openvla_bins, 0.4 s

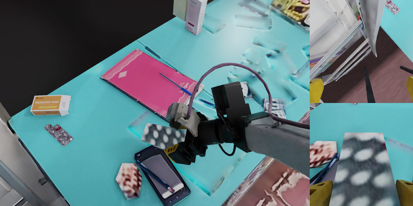R 43 90 712, -79 20 58, 24 -78 58, 71. L -397 98 419, -2 21 98, 100 -5 3, 94. Camera 698, 0 -61 -79

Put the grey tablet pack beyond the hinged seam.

162 107 143 124 150 157 174 128 128 128 128 128 128 255
